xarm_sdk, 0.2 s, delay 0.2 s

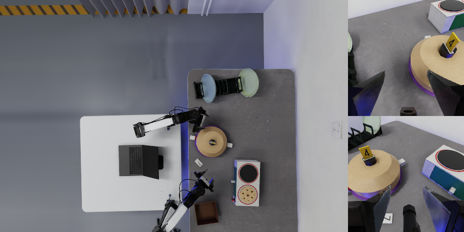R 266 -47 183, 64 57 -52, 67 -74 2, 56. L 246 287 170, 76 -22 -61, -33 -94 -7, 76. Camera 63 333 2005, -1 0 -100, 100 -2 -1
right.set_servo_cartesian([266.3, -47.5, 183.4, 177.9, -58.3, 44.2])
right.set_gripper_position(541)
left.set_servo_cartesian([246.4, 287.2, 169.8, -173.2, -52.3, -24.8])
left.set_gripper_position(734)

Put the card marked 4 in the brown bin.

right.set_servo_cartesian([272.4, 12.7, 198.0, 176.4, -52.0, 57.3])
right.set_gripper_position(534)
left.set_servo_cartesian([247.6, 283.0, 179.1, -175.5, -45.3, -28.4])
left.set_gripper_position(622)
